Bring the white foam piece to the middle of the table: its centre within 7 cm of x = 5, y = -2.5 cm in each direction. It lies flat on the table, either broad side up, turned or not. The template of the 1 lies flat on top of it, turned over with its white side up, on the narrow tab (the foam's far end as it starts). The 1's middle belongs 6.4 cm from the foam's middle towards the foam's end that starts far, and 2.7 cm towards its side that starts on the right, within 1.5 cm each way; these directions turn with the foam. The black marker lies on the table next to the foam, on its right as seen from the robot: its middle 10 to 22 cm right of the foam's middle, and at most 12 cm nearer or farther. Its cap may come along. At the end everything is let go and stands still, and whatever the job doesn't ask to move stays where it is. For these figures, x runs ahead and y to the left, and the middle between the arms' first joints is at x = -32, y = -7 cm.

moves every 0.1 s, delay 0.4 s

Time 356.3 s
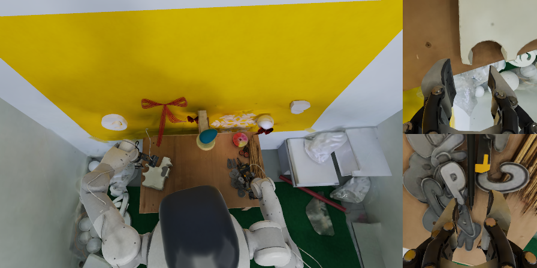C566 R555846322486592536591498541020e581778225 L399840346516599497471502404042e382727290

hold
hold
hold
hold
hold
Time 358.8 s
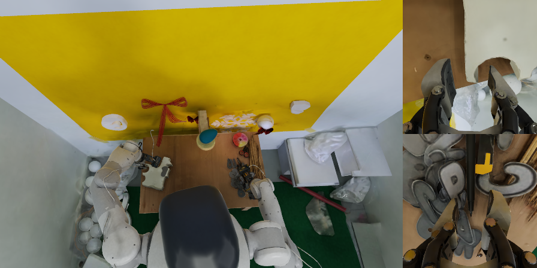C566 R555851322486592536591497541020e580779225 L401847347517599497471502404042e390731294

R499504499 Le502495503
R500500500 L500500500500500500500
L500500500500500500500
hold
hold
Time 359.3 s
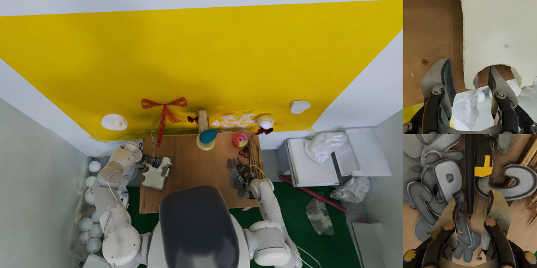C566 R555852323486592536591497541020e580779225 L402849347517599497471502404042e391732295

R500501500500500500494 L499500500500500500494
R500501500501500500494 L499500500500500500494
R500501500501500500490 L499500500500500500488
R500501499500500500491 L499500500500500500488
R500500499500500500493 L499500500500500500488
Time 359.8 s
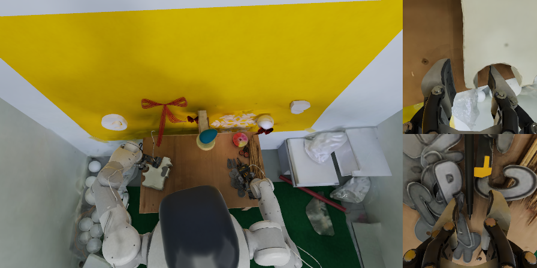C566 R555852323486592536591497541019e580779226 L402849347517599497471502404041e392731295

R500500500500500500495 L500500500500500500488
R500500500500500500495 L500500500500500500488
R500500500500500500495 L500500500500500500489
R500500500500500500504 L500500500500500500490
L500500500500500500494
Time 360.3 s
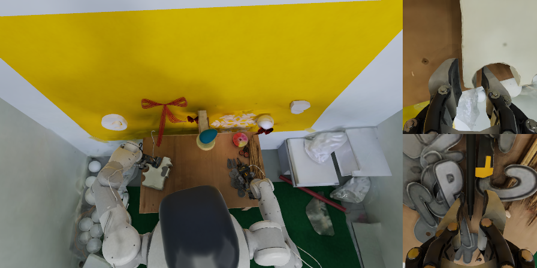C566 R555852323486592537591497541009e580779226 L401849347517599497471502404023e392731295

L500500500500500500494
L500500500500500500494
L500500500500500500504
hold
hold
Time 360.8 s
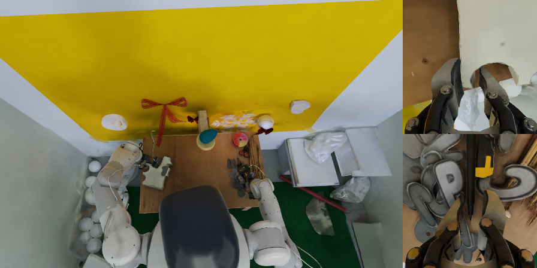C566 R555852323486592537591497541009e580779225 L401849347517599497471502404019e391731295

R500498500 L500498500
R500496500 L500496500
R499490500 L502493498500498500500
R499486501 L504490497500497500500
R496485502 L513489493500493499500
R492485501 L519490489500489499500
R482488501 L527494482499486499500
R474491501 L532497480500484499500e487492493
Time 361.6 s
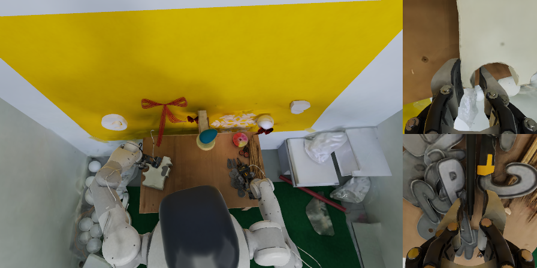C566 R554850323486592536591498542009e580779225 L402848346516599497472502404019e389730294

R481495501 L523498486500491498500e494494497
R478497502 L520499484499491499500
R470499502 L523499483500484500500
R473498501e497503506 L522499485499490499500
R473498501e497503507 L523499484499490499500
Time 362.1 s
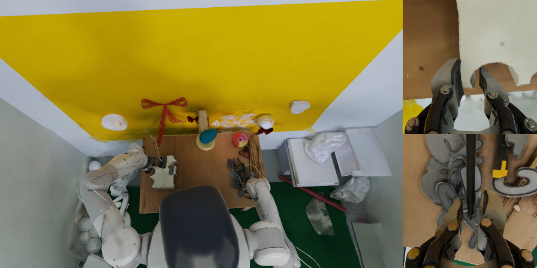C566 R547845322486592536591497542009e578780225 L414845339517598501495502400019e382725291

R470499502 L525499483500484500500
R473498502 L523499483499490499500
R473499501 L522499484499490499500
R469500501 L525499483500484499500
R474500500 L522500484500490499500
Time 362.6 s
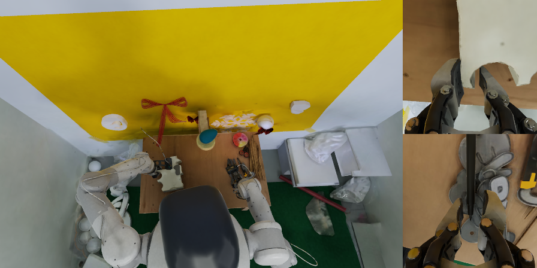C566 R536845322487592536591497541009e575782227 L423845334515599505519502402019e380725289

R475499501 L521500484500490499500
R471500501e489505510 L525499483500485500500
R474500500e493503509 L523499483499490499500e500512495
R481502501 L521500486499492498500e501512495
R483503501 L519500488500489499500
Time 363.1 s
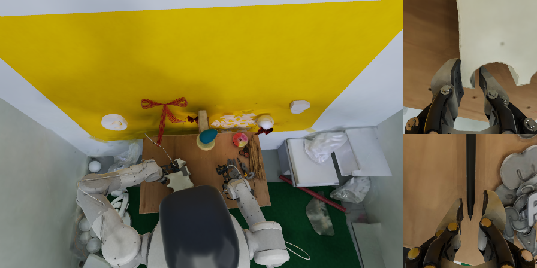C566 R523845321487592536591497541009e568785229 L434845326514599509540502408019e379728287

R481503501 L519500486499490499500
R489501501 L514500491499495499500
R492503501 L510502494500496500500
R493505502 L510503495500495500500
R492505501 L511504493499496499500
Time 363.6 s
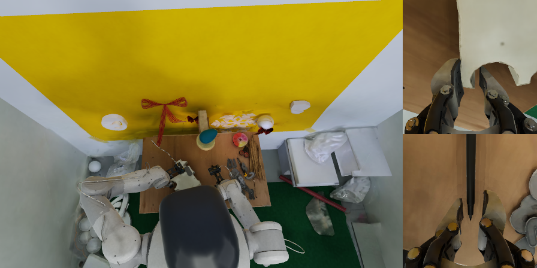C566 R512847321486592536591497541009e564786232 L444845320512599511558502419019e380732286

R495504502 L508503495
R497504502 L505503497500498499500
R499506502 L503504499
R499506502 L502506499
R499505501 L502505500
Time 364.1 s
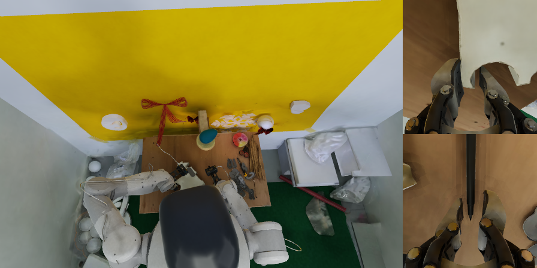C566 R508849320486592536591497542009e561787233 L448847317512599511565501424019e382735286

R499504502e504500504 L501504500
R500502502500500500516e505500504 L501502501500500500516
R502500502501500499516 L501501500500500500516
R501500501501500500511 L501500500500500500511
hold
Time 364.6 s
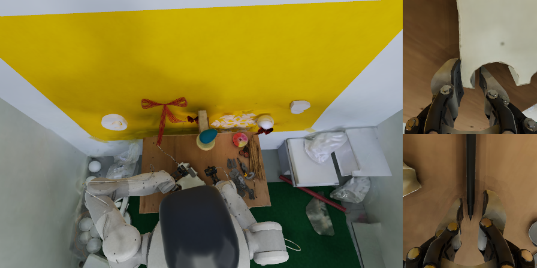C566 R507852320486592536591498541009e561787233 L450849316512599512566501425019e383737286

hold
hold
hold
hold
hold
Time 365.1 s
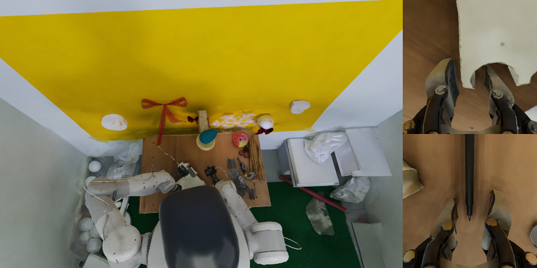C566 R507852321486592536591498541023e561787234 L450849316512599512566501425033e383737286

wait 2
R500498500 L500496499
R500496500 L499493499
R501492500 L497484499
R501490500 L496478499
R499486501 L497474500499498497500
R498483501 L497474501498497494500
R495481503500499499500 L495479504498494491500
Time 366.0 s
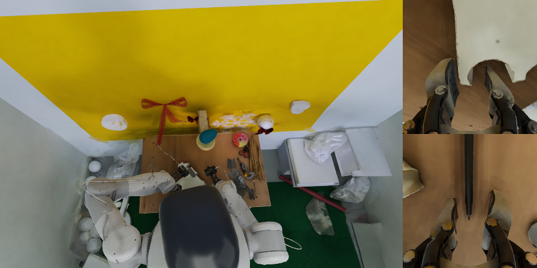C566 R507851321486592537591497542023e562787234 L450847316512599511566501425033e382736286

R491481505500498499500 L496484504497493488500
R485482507500496500506 L496488505495492486500
R482484508499495500506 L496491506495491486500
R478487509499494500508 L494492508495490486500
R475490511499494500506e492501525 L494492506495490485500
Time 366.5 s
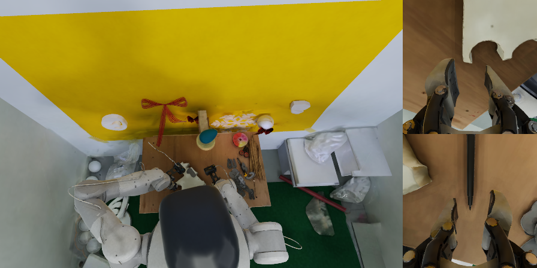C566 R506843321487593535590497543023e561787236 L449835316524597509570489430033e374730281

R474492511499493500508e491501527 L493492507495490485500e489503482
R473493512499492499506 L493493506495490486500
R472494510499492499508 L494493507495490486500
R471494511499492499506 L494493506494491486500
R472494511498492499508 L494493507494491485500
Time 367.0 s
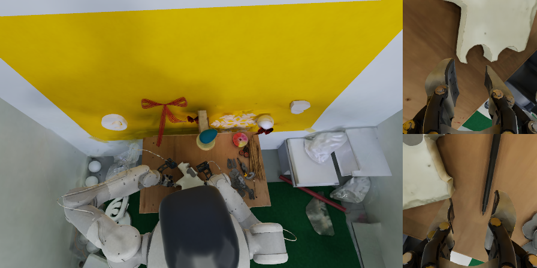C566 R497838324483593532586498551033e557788244 L448830318547588506573465442033e368729274

R472494511498493499506 L494493507495490485500
R475496510499494499507e488494525 L493494506495490486500
R477498509499494499505e491494524 L493494505495491487500
R487499507500496499500 L494497504497494492500
R488501507 L495497504497494492500
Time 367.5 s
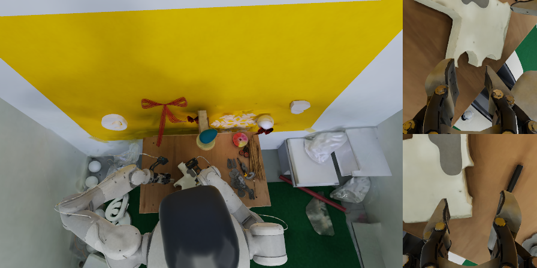C566 R483835328481594527578498563045e549787255 L447825321569572507568439459033e366730268

R488503506500498500500 L497494505496493490500
R489502505 L495497504497495492500
R491503505499498500500e499495513 L497496503497495491500
R492503504e501495513 L498496503496494491500
R496503506 L497497503496495492500
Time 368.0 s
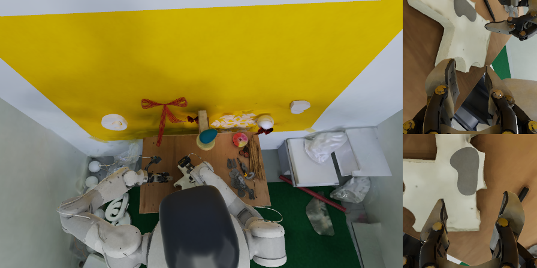C566 R475835331480595525573498568051e544785263 L446821323581557512558423472033e365732266

R498503503 L498498502498497495500
R496503503 L497498502498496494500
R495504503 L498495503497495491500
R496503502e503497509 L497499502498496494500
R497502502e505496509 L498499501499498497500e501507494
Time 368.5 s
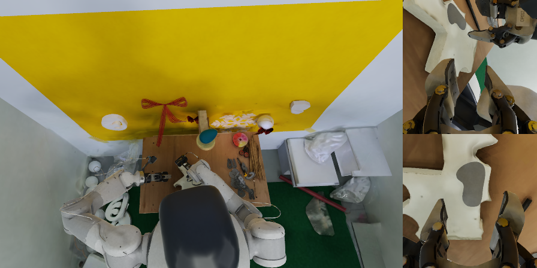C566 R471836333479595523571498570051e543784268 L444819325588545517547414482033e366735265

R500502504 L499498501499498497500e501507493
R500501502 L499498503499498497500
hold
hold
hold
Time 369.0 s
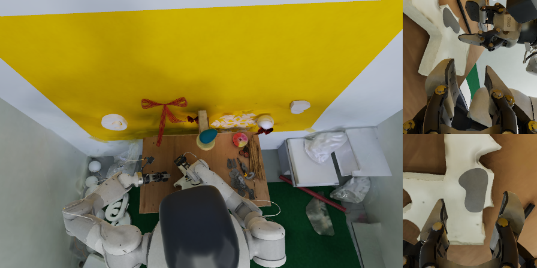C566 R469838333479595523571499570051e543783270 L443817326591536521539409487033e367737263

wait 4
R501502499
R503504498
R505505497
R505506497501500499500
R503504498e509499503
R503505497e510498504
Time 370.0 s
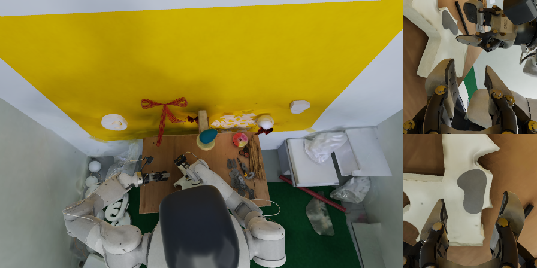C566 R469838334479595524571498570051e544783270 L443817327591535521538408488033e367738263

R505504500
R502504500
R500504500
R501506499
R501507499e505498504
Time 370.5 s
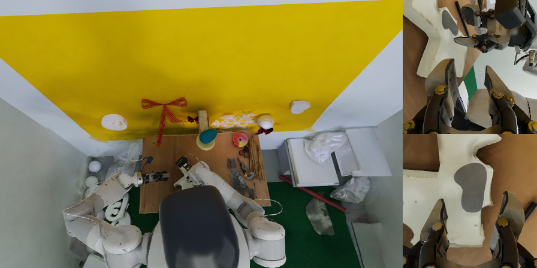C566 R471841332480595524572497570051e546783271 L443817327591535521538408488033e367738263

R500507499e506497505
R502505502
R502505501
R500500500
R500500500
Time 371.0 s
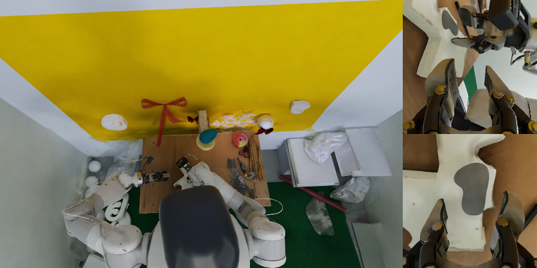C566 R471843332480595524572498570051e547783271 L443817327591535521538408488033e367738263

hold
hold
R500501500500500500494
R500501500500500500494
R501501500500500500488
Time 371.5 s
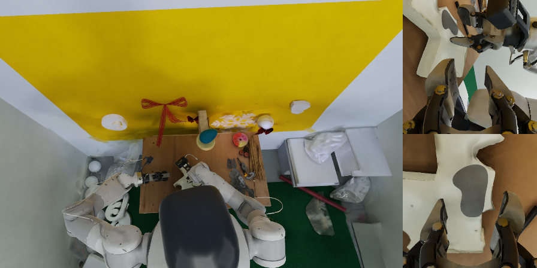C566 R471844333480595524571497570051e548782272 L443817327591535521538408488033e367738263

R501501500500500500488
R501501500500500500488
R501501500500500500488
R502501500500500500488
R502501500500500500488
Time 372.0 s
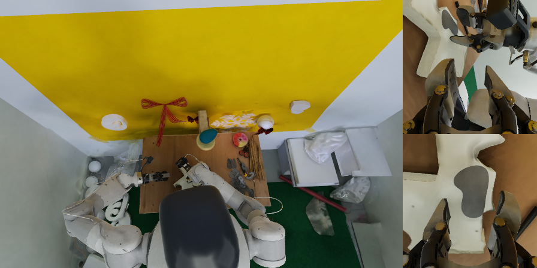C566 R470843333479595524571497570041e548782272 L443817327591535521538408488033e367738263

R501501500500500500488
R501501499500500500494
R501501499500500500494
R501501500500500500494
R501501500500500500504
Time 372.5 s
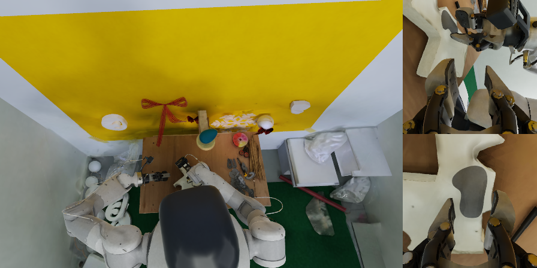C566 R471843333479595525571497570030e548782272 L443817327591535521538408488033e367738263

hold
R501500499
R500500500
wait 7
R500498500
R500496500
R499493500501499501500 L501501500
R498489501502497502500
R496487500503493505500e516497503 L504503500
R495488499504491507500e521497502 L507505501
R497489501506488508500 L513507501
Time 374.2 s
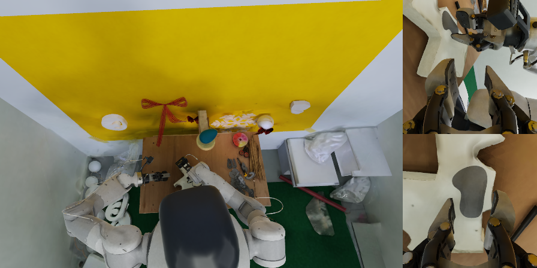C566 R471843333479595525571497570030e549782272 L443817327591535521538408488033e367739263

R495489499507487509500 L515509501
R496490498506487510500 L516510501
R495490497506487510500 L516511501e509514500
R497490499506488509500 L515511500e509514500
R496492497505489508500 L513508501
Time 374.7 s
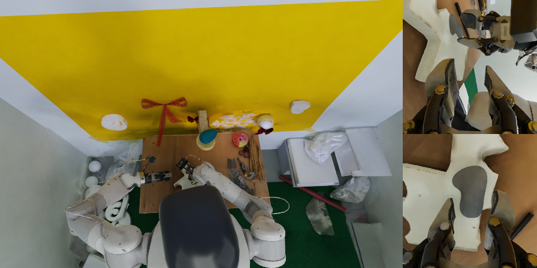C566 R470838332464590527558499581030e557781272 L448819328591534522537408488033e369741264

R497493499504492506500 L509506502
R497494499503494505500 L508505502
R497494499503494504500 L507505501499501501500
R497494499502495504500 L507505500
R496494499502495504500 L506504501
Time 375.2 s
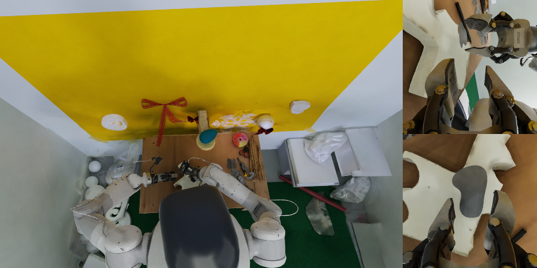C566 R469835330447581524541499591030e566780270 L455823328591534521537408488033e373746265

R497494500502496503500 L504503501
R498495501502497503500 L504503501
R497494501502496503500 L505504501
R497495501502498502500 L504503500e503505497
R498496502 Le501504496
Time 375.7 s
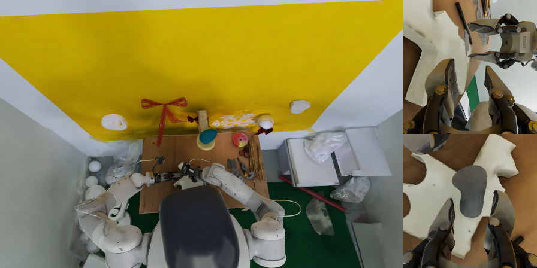C566 R469834329440577522533499594030e569780269 L458825329591535520538408489033e375748267

R498497500
R497497500
R497496500
R497497500
R498498500
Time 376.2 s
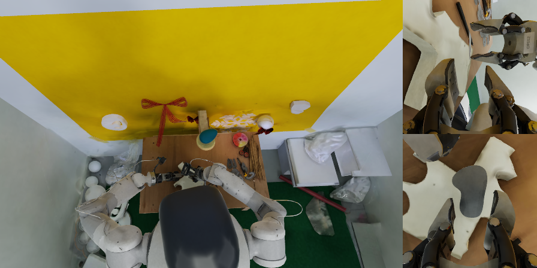C566 R469834329438575522530497595030e570779269 L459826329591535520538408489033e376749266

R498499500
hold
hold
hold
hold
L502500500
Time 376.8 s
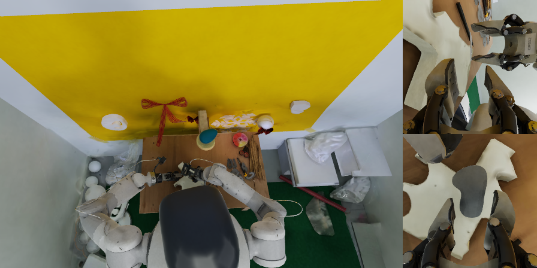C566 R468833329437575522530497595030e570779269 L459826329591535520538408489033e376749266

L504501501
L508503502500500499494
L511504503500500499494
L513504503500500499492
L513505503500500500495
L509504502
L506502501
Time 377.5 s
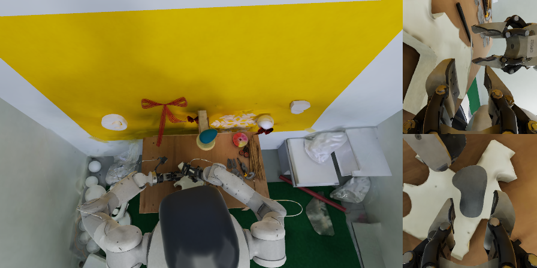C566 R468833329437575522530497595030e570779269 L462827330592535520537408489029e378751267

L502501501501500500494
L501500500501500500494
L500500500500500500488
L500500499500500500489
L500500499500500500491
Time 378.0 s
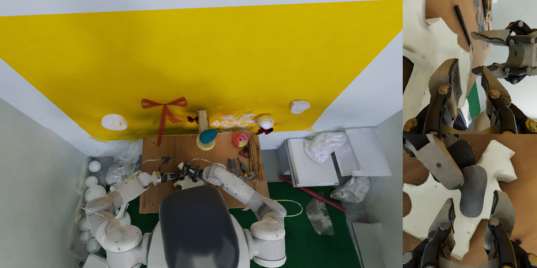C566 R468833329437575522530497595030e570779269 L466829330592535520537408489024e380753269

L500500499500500500494
L499501500500500500495
hold
hold
hold
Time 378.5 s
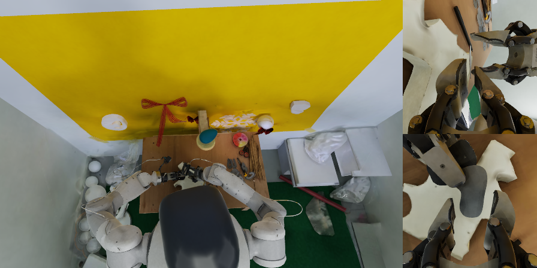C566 R468833329437575522530497595030e570779269 L466829331592535520537408488005e380753269

hold
R501500500500500500517
R501500500500500500517
R501500500500500500512
hold
hold
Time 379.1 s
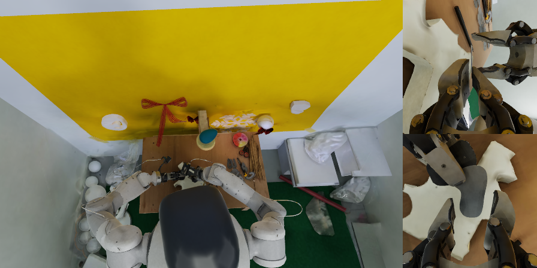C566 R468833329437575522530497595032e570779269 L466829331592535520537408488001e380753269

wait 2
R503496499
R506492498
R514483495
R519476493
R522472493 L500500500514506503500
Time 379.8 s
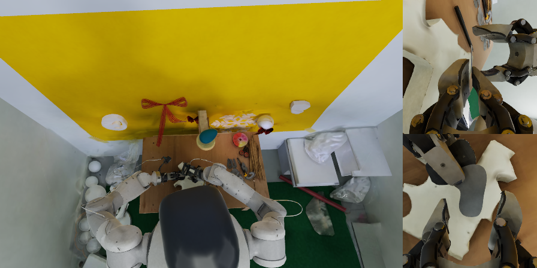C566 R468832329437575522530497595045e571779269 L466829331592534520537408488001e380753269

R521472493 L500500500528511506500
R516479495 L500498501539514507500e501505494
R510486496 L501498501545516508500e501507491
R505494497 L501497501549517509500
R501499499 L501496501553520510500
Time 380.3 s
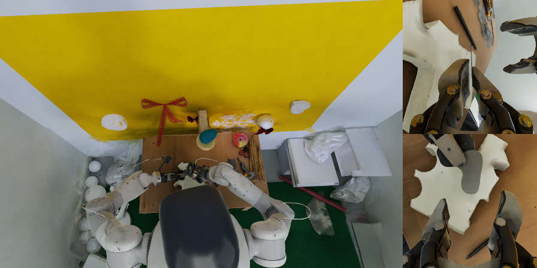C566 R477822326437575522530498595045e578776267 L466829330592535520539412472001e381753269

L501496500557522510500
L501496499560523511500
L501496497561525511500
L501496496560525511500
L501497497555522511500
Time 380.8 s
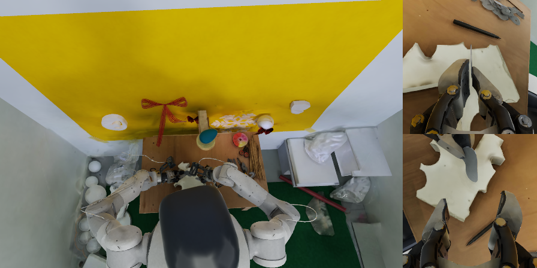C566 R480817325437575522530497595045e583774266 L466831329591536522533470411001e381754267

L499499499548518510500e498499499
L499498499546518509500e499500499
L499498501546517509500
L499499501541515508500
L499499500535513507500
